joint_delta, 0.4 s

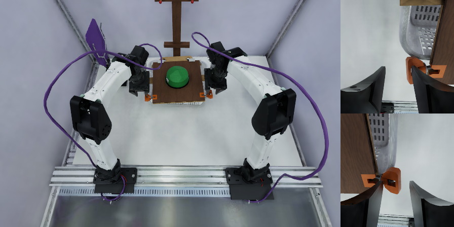R joints 21 110 103 -66 3 20, 374 -158 150, 30 4 -95, 2 -100 -4, 42. L joints -20 108 99 -65 -8 -19, 370 190 148, 31 4 -95, 2 -100 -4, 42. Camera -117 18 842, 47 4 -88, 0 -100 -4

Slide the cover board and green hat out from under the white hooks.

R483513559433507481501 L516511572424525515500
